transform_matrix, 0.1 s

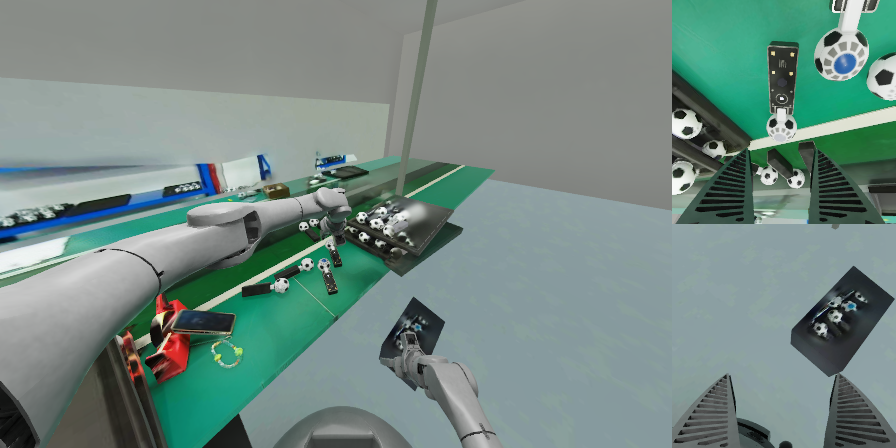R 424 -223 -232, 49 1 -87, 0 -100 -1, 119. L 792 45 125, 64 9 -76, -26 96 -10, 75. Base. Camera 44 23 621, 87 0 -50, 0 -100 0
right matrix: 0.874 0.001 0.485 0.424 -0.005 -1.000 0.012 -0.223 0.485 -0.013 -0.874 -0.232; gripper: 0.119
left matrix: -0.723 -0.257 0.641 0.792 -0.263 0.961 0.088 0.045 -0.639 -0.105 -0.762 0.125; gripper: 0.075
base: 0.000 0.000 0.000

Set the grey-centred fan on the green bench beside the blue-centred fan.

right matrix: 0.874 0.001 0.485 0.424 -0.005 -1.000 0.012 -0.223 0.485 -0.013 -0.874 -0.233
left matrix: -0.725 -0.256 0.639 0.791 -0.262 0.961 0.088 0.044 -0.637 -0.104 -0.764 0.125; gripper: 0.077
